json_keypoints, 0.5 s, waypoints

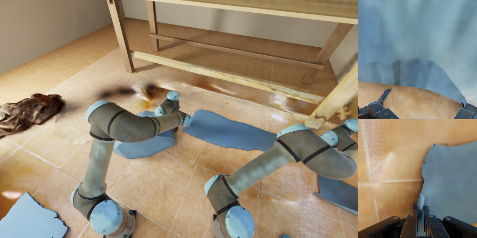R 507 -974 31, 17 -8 -98, 42 91 0, 9. L 644 37 31, 0 0 -100, 95 31 0, 88. Camera -121 -32 980, 67 3 -74, 4 -100 0
{"right": {"points": [486.1, -963.8, 148.3, 500.8, -987.2, 30.6, 513.1, -960.7, 30.5]}, "left": {"points": [644.5, 36.7, 150.8, 695.3, 53.6, 30.7, 592.9, 20.5, 30.9]}}

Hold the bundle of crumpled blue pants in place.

{"right": {"points": [483.1, -966.1, 147.7, 493.1, -999.8, 30.0, 515.0, -952.4, 29.9]}, "left": {"points": [646.2, 32.5, 154.0, 697.0, 49.4, 33.9, 594.6, 16.3, 34.1]}}
